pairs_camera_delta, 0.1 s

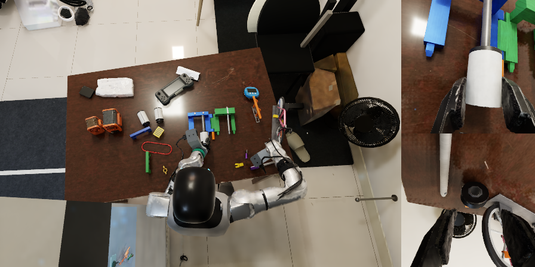R 347 81 1041, 34 14 93, -43 -86 29, 50. L 18 31 1076, 23 -51 83, 92 -18 -36, 40. Camera 1078, -1 -31 -95

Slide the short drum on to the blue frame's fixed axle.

R: position x=+0 y=+0 z=+0 rotation rx=+0.0 ry=-0.1 rz=+0.0 grip=-1 | L: position x=-1 y=-6 z=+2 rotation rx=+0.0 ry=-0.1 rz=-0.1 grip=-7
